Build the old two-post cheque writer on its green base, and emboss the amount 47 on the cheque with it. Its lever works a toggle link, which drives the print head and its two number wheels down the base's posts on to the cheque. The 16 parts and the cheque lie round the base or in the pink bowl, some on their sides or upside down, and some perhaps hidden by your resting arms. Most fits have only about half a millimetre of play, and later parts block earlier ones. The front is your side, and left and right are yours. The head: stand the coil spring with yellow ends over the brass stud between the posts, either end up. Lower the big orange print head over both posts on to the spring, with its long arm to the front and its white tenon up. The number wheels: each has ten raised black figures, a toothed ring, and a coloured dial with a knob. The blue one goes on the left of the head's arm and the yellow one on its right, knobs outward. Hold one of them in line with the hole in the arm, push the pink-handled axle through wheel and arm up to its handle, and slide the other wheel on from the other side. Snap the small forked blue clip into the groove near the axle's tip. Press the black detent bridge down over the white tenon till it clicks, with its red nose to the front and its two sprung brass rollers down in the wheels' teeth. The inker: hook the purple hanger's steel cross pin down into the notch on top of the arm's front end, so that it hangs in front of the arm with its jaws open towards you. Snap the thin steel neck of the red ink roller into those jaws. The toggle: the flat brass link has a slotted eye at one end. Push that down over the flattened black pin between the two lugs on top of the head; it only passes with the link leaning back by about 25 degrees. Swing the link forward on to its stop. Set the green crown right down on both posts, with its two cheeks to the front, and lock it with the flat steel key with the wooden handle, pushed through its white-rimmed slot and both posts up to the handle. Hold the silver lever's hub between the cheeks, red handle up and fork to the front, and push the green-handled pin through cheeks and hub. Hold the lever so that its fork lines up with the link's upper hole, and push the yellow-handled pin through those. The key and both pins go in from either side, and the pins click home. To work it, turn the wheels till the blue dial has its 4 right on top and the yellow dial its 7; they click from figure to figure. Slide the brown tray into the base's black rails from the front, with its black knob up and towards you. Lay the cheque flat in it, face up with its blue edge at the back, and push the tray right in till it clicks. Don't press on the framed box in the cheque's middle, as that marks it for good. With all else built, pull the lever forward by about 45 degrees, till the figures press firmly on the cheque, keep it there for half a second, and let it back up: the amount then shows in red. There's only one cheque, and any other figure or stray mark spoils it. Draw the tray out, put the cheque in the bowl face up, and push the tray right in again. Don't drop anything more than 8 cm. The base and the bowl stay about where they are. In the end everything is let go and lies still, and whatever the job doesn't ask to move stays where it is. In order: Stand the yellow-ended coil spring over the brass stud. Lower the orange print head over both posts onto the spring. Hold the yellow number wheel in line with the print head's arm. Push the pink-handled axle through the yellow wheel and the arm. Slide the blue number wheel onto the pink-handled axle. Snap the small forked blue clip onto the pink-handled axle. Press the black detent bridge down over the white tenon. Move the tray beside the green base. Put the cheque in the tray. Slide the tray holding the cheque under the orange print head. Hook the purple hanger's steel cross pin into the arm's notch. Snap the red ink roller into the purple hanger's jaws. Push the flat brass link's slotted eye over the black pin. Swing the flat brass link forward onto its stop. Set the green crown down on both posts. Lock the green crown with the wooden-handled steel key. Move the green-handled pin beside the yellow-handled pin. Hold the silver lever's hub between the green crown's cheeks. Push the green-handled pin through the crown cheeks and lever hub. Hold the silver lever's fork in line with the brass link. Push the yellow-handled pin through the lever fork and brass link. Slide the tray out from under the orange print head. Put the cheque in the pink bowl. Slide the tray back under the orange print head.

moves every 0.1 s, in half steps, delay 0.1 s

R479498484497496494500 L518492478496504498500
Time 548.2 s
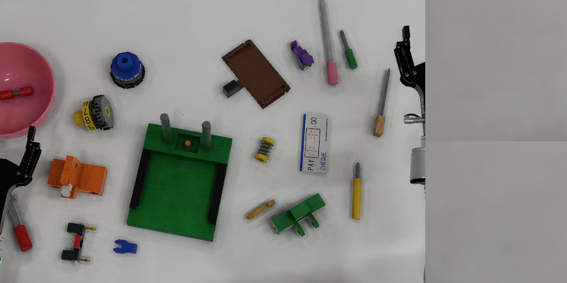C572 R578712363495487599599490504062e578674263 L437722332514495599598512486062e436676239

R459494466495490489500 L536486455492508495500
R474480477499492494500 L525476464493508493500e437454554
R480486482495490489500 L524480464489510491500
R468498475492484483500 L537488453483516490500
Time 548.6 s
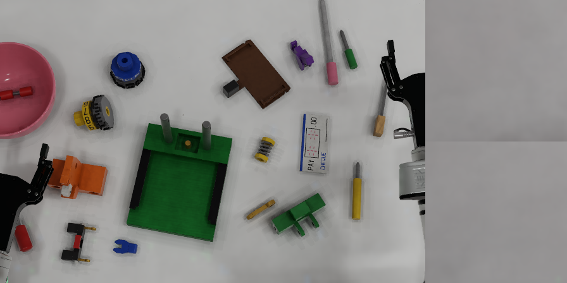C572 R571712357489491599598484510062e586668269 L443721325519500598598508481062e426669248

R472494479494484483500 L536488455485516489500
R476496480492482479500 L530488461481518488500
R472498479490476475500 L534490459475522488500
R479496484492474475500 L527488466473522487500
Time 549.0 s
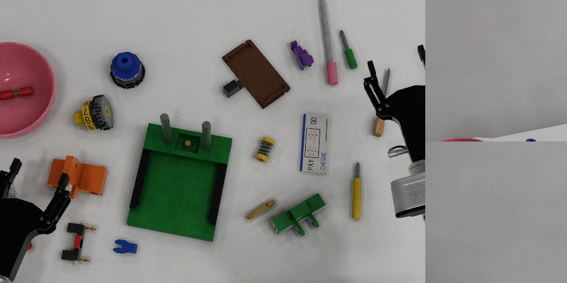C572 R565713352475501597593471524062e592660275 L451719315532512594595495468062e419661254

R481494488492474475500 L523492472471522485500
R485498491493472473500 L521494474471520487500
R487496493493472473500 L520494476471520489500
R489496493494472475500 L522494476469520489500
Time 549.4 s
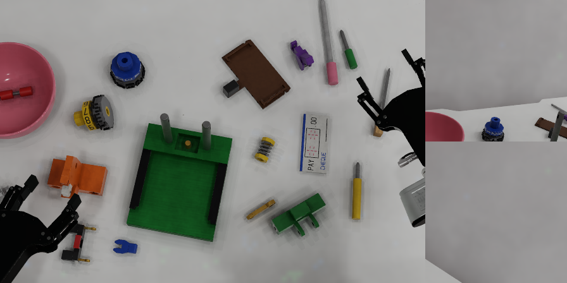C572 R561713348458513590579457544062e597650281 L456718308548527584587477457062e414650262

R485496493494470475500 L520494476469520489500
R485498491494470475500 L523494472469520489500
R485496491496470478500 L525494468469520491500
R487496491498468480500 L534490459469518493500
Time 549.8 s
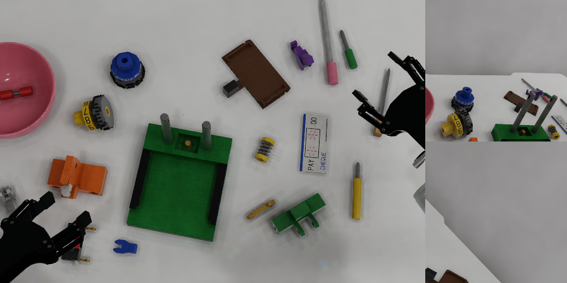C572 R558713346443526578559447561062e597640286 L461718302562540568578458454062e414639270

R485498491498468480500 L543488450469518493500
R490496497499482488500 L529492469482510496500
R492496497499484490500 L527494468486508499500
R491502493499480488500 L537494451478510496500
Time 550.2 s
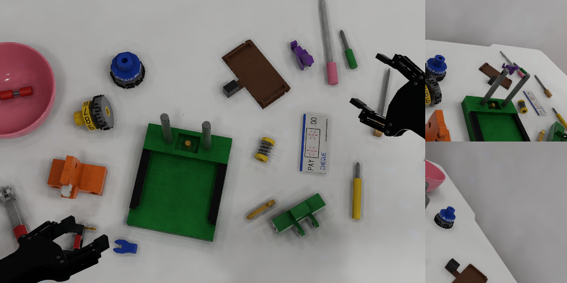C572 R555713344434535566541443571062e596634289 L468716294569549553572446455062e418631276

R490498495501478486500 L543488446476512496500
R483500486500472484500 L525492470488506499500
R477500484498468482500 L507498493
R468498477500466484500
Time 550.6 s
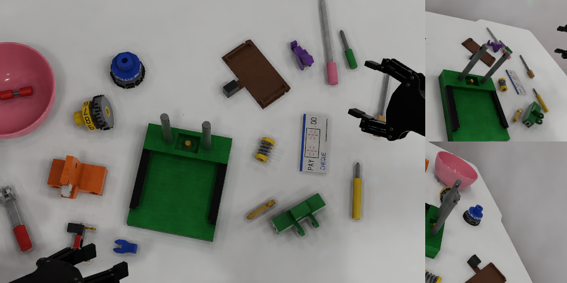C572 R553714341427543553522441577062e594630292 L474714286573553543568440458062e420627278

R466498475501468486500
R476500482501478492500
R477500484501484494500
R478502482499486494500
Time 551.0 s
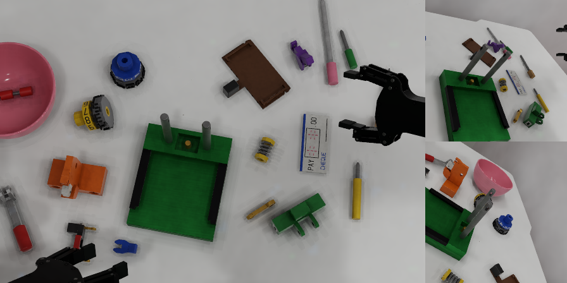C572 R548714337422549539502439579062e590627294 L474714286573553543568440458062e420627278

R477500484498488496500
R483500486500490498500
R487502487500492498500
R487502489500492498500
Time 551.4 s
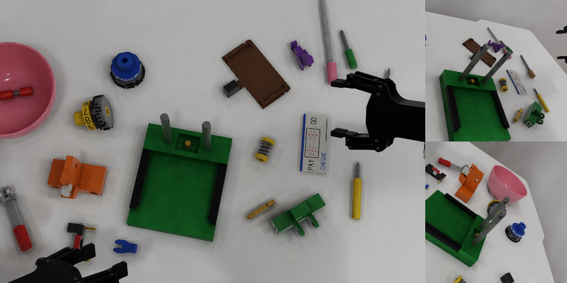C572 R545714335421552533494440579062e588625295 L474715286573553544568440458062e420627278

R485502489500492496500
R485502489500492496500
R489500493498494498500
R496502496
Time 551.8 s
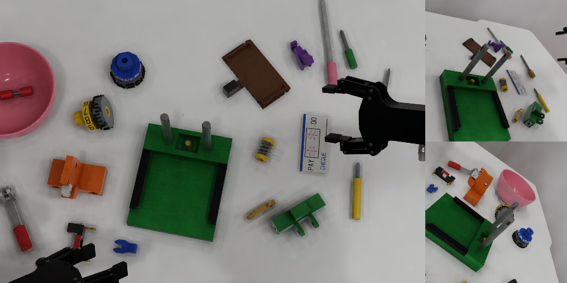C572 R542714333420553529489440579062e586624296 L474715286573553544568440458062e420627278

hold
hold
hold
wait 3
L496466500500500500472
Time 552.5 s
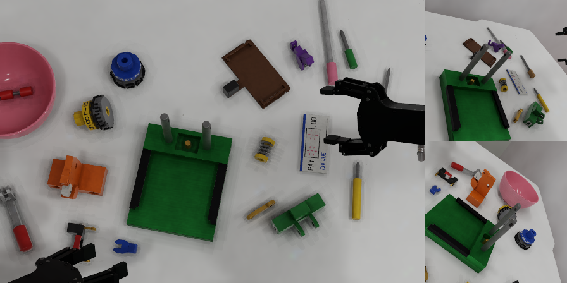C572 R542714332420553528488440579062e585624296 L474715286573553544568440458062e420626278

L490432499500500500472
L487416505500500500482
L487416505
L489414505
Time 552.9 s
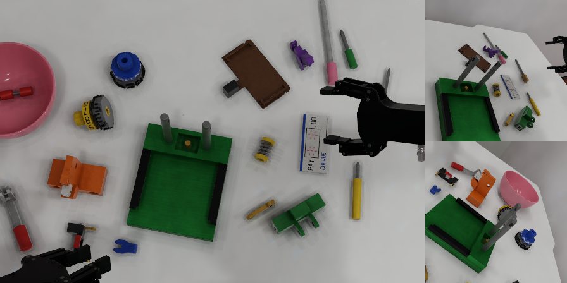C572 R542714332420553528488440579062e585624296 L472702285573554543568440459035e420616279

L489414505
L493448505
L499482506
hold
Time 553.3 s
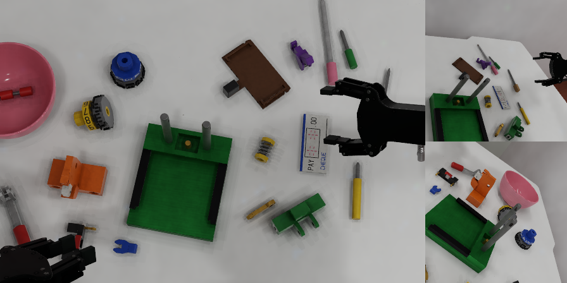C572 R542714332420553528488440579062e585624296 L470690285573553543568440459035e421603278

hold
L502500498e498502500
L511506491496504498500e502502502
L520514480490508497500e506502505
L527524470486514499500e511504507
L534530463484518498500e517504510
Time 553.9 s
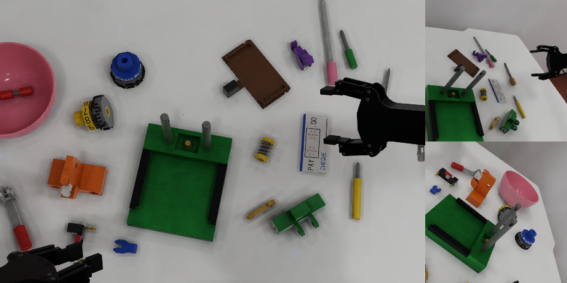C572 R542714332420553528488440579062e585624296 L473692283575555538566437459035e422604279

L539536453482522500500e519506512
L539544445478524502500e525506514
L538548441475526506500e529506515
L532554439475530510500e531506515
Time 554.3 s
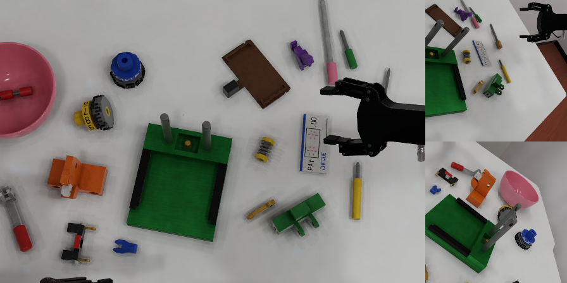C572 R542714332420553528488440579062e585624296 L480701273579559517561431460035e426605281

L526558438477530512500e535508515
L515564443480530518500e537510516
L509568449482530522500e541508516
L502570462486530525500e543508514
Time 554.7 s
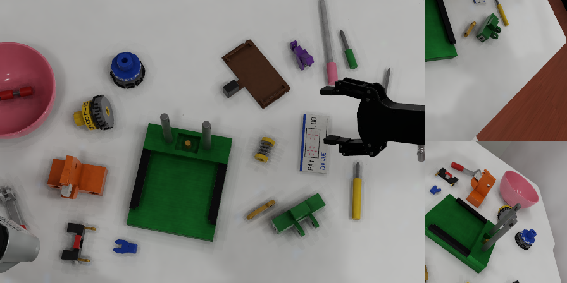C572 R542714332420553528488440579062e585624296 L485713260572568491560431460035e433607284

L496572478491528527500e543510512
L494572495497526530500e545510512
L493572513503522532500e549510511
L497568532509518533500e549510509
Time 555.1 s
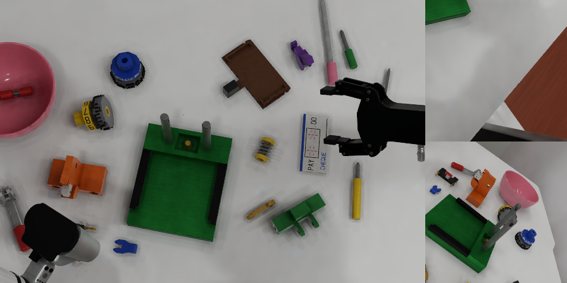C572 R542714332420553528488440579062e585624296 L484729257553581475566442453035e442608287

L503564551515514532500e550510507
L512556567521510528500e550512505
L521546580524504526500e550510503
L534536590526500523500e548510501
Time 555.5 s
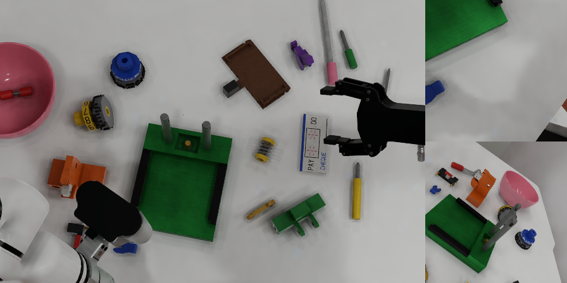C572 R542714332420553528488440579062e585624296 L485741269532593482574463444035e452610288

L545524599533498517500e546510498
L553512599533496513500e542510498
L557502596531488509500e545510496
L562492592532484505500e543510494
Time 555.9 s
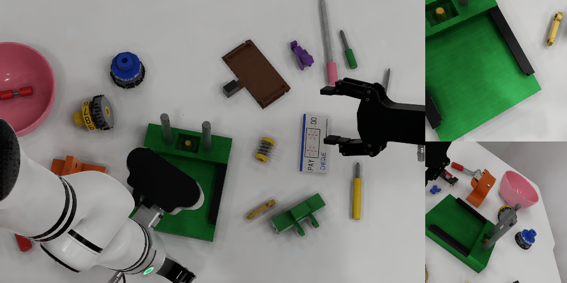C572 R542714332420553528488440579062e585624296 L495745289521598504580485442034e461613288

L566482587532490501500e539510494
L565476578530486497500e535508493
L562472570526486496500e533508493
L557468560524486496500e529508493
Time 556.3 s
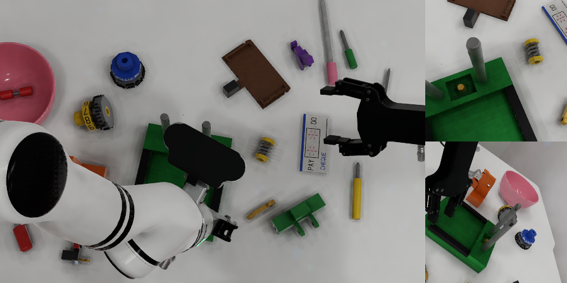C572 R542714332420553528488440579062e585624296 L508742307519594528587497450034e469615287

L549468551521486494500e525506492
L541472538517490494500e521504494
L533476531515490493500e516504496
L524482520511494495500e513504495
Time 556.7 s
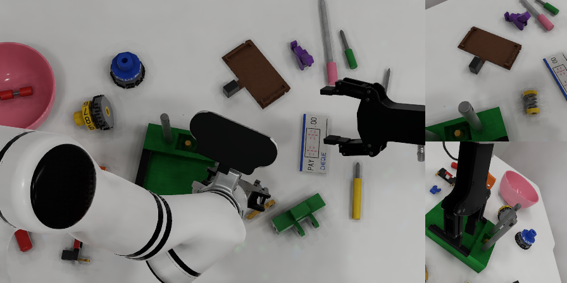C572 R542714332420553528488440579062e585624296 L517735317519589542591500459034e473616285

L515490511506498499500e506502497
L505494507e502500498
hold
hold
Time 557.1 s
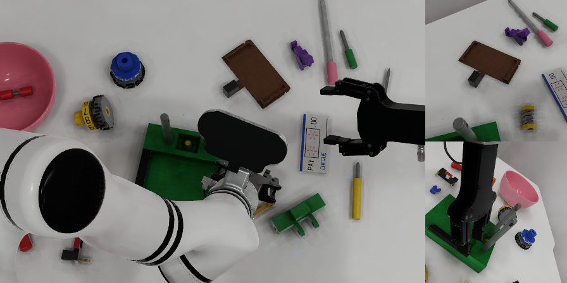C572 R542714332420553528488440579062e585624296 L520734319519587546592500461034e475617285

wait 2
L500518500
L500532500
L498538496
L500522496
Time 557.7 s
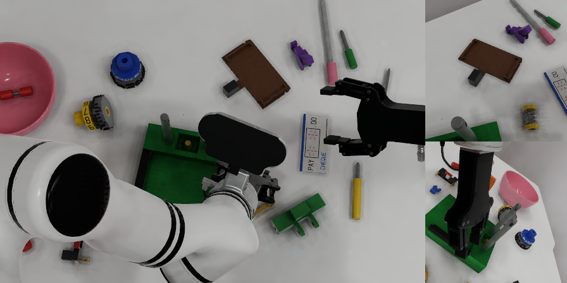C572 R542714332420553528488440579062e585624296 L519737320519586547592501461034e475620285

L500518496
L502520498
L500522496
L500518496
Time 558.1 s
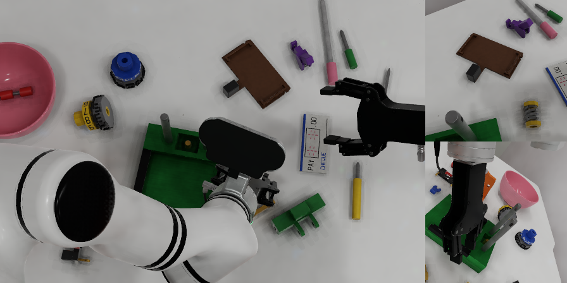C572 R542714332420553528488440579062e585624296 L520741320519586547592501461034e476623284

L500516498
L500518498
L500516496
L500510496
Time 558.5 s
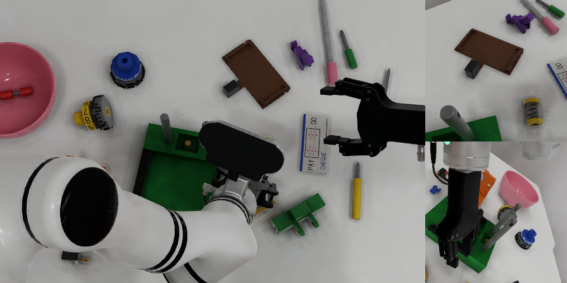C572 R542714332420553528488440579062e585624296 L520744320519586547592501461034e476626284

L500506498e492508501
Le492506503
hold
hold
